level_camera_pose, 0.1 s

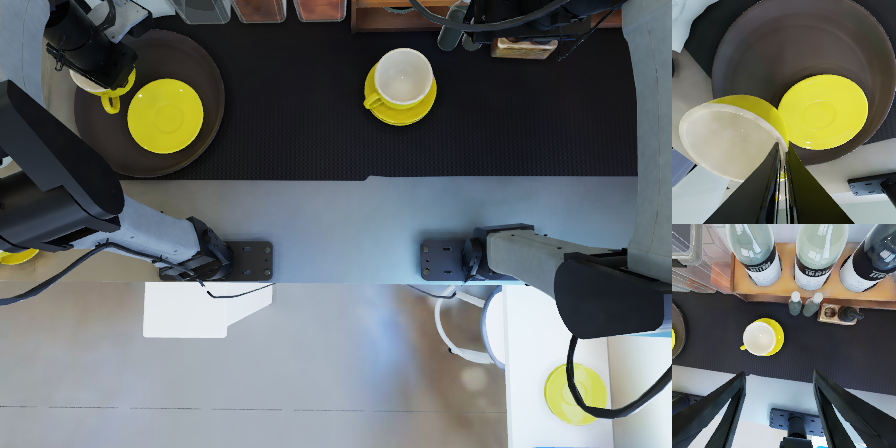R 177 450 284, -16 93 34, 99 13 11, 69. L -369 602 295, -13 99 2, 86 12 -49, 8. Camera 997, -3 99 10, 100 3 0
R544613321484593534599513511069 L408650324487599502586512451008

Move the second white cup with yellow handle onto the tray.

R533616322475592529597523510063 L403655328490599505576511436000
